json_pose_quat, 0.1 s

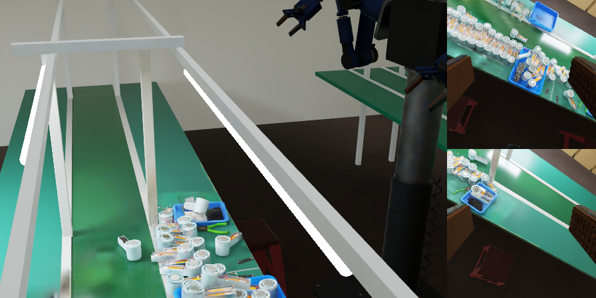R 323 -505 722, 77 1 -64, 32 -88 36, 75. L 372 520 706, 78 0 -63, 26 -91 32, 75. Base. Camera 1222 1672 1104, -26 -89 -37, -96 28 0
{"right": {"position": [0.323, -0.505, 0.722], "rotation": [0.099, 0.876, 0.227, 0.413], "gripper": 0.075}, "left": {"position": [0.372, 0.520, 0.706], "rotation": [0.090, 0.882, 0.189, 0.422], "gripper": 0.075}, "base": [0.000, 0.000, 0.000]}

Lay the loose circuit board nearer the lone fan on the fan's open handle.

{"right": {"position": [0.325, -0.503, 0.701], "rotation": [0.099, 0.874, 0.227, 0.417]}, "left": {"position": [0.371, 0.520, 0.682], "rotation": [0.086, 0.884, 0.190, 0.419]}}
